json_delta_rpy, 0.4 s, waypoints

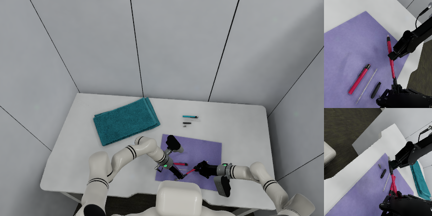R 314 -101 63, 22 73 -65, 64 40 66, 9. L 274 -29 68, -16 -51 -84, -77 -47 43, 9. Camera -44 44 1316, 48 3 -87, 5 -100 -1

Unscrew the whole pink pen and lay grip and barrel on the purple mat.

{"right": {"position": {"x": 3.3, "y": -4.6, "z": 0.0}, "rotation": {"roll": -0.1, "pitch": 0.0, "yaw": 0.0}, "grip": 0.00}, "left": {"position": {"x": -1.8, "y": 5.4, "z": -0.6}, "rotation": {"roll": 0.2, "pitch": 0.1, "yaw": 0.2}, "grip": 0.00}}
